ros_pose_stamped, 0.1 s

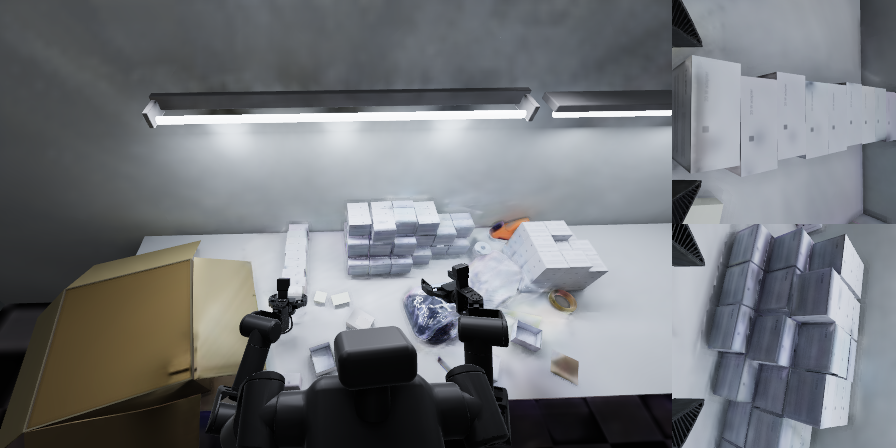R 488 -323 245, 81 23 -54, 28 -96 0, 108. L 506 254 68, 71 -2 -70, -3 -100 0, 108. Camera -90 72 1263, 64 -2 -77, -3 -100 0
right_pose: {position: {x: 0.4882, y: -0.3233, z: 0.2453}, orientation: {x: -0.869, y: -0.125, z: -0.475, w: 0.066}}
right_gripper: {position: 0.1080}
left_pose: {position: {x: 0.5062, y: 0.2539, z: 0.0683}, orientation: {x: 0.922, y: -0.013, z: 0.386, w: 0.006}}
left_gripper: {position: 0.1080}

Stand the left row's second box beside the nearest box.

left_pose: {position: {x: 0.5169, y: 0.2531, z: 0.0567}, orientation: {x: 0.923, y: -0.013, z: 0.386, w: 0.006}}
